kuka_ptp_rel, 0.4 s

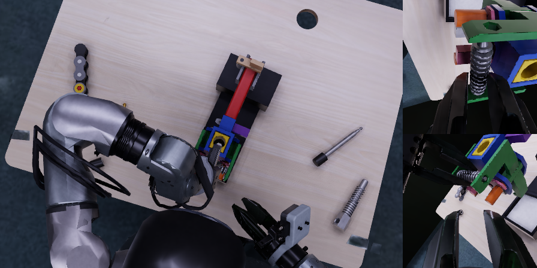R joints 17 -41 13 -34 54 19 32, 154 -49 213, 47 85 -23, 58 -50 -64, 21. L joints -97 45 -81 -34 74 -70 -40, 202 19 208, 30 -25 -92, 95 2 30, 15. Camera 112 11 1082, 16 5 -99, 32 -95 0

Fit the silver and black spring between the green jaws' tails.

R: GRIP(21.0)
L: PTP_REL {A1 0.77, A2 3.06, A3 1.03, A4 -2.30, A5 6.52, A6 -1.69, A7 7.46}
L: GRIP(0.0)
